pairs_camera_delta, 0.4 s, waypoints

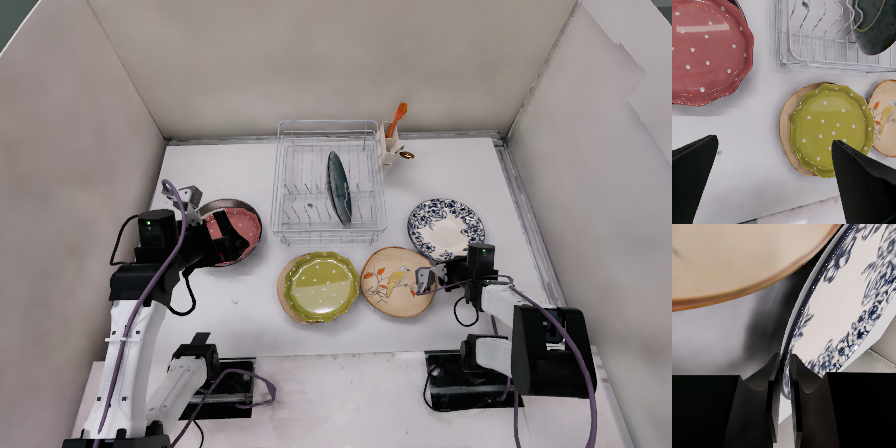R 330 98 1040, -17 -17 97, -20 -96 -20, 8. L -240 46 832, 29 -32 90, 92 -17 -36, 90. Camera 968, -1 -52 -86

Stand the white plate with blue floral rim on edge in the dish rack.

R: position x=+0 y=-44 z=-43 rotation rx=+6.0 ry=-1.2 rz=+0.1 grip=-8 | L: position x=+0 y=+0 z=+0
